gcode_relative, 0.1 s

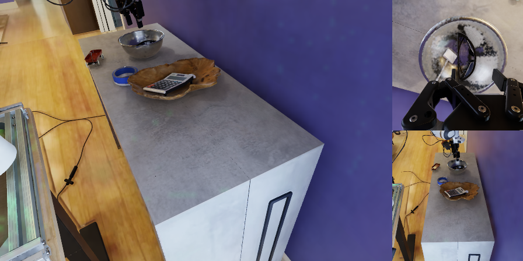R 546 517 125, 10 2 -100, -26 96 -1, 69. Camera 206 -532 432, 38 67 -64, 84 -53 -6

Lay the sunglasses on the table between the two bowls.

G91 G1 X0.7 Y-1.2 Z-7.7 A-0.1 B0.0 C0.5 S68.4
